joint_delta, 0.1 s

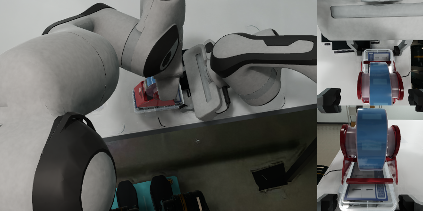R joints -38 70 49 -101 10 150 -64, 633 -83 18, 3 77 -63, 100 -3 0, 77. L joints -5 46 -23 -90 23 133 100, 644 -31 111, 3 0 -100, -100 3 -3, 77. Camera 122 71 905, 48 -9 -87, -18 -98 0

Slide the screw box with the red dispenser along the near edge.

R500500500500500500500501 L557405477388472504524501
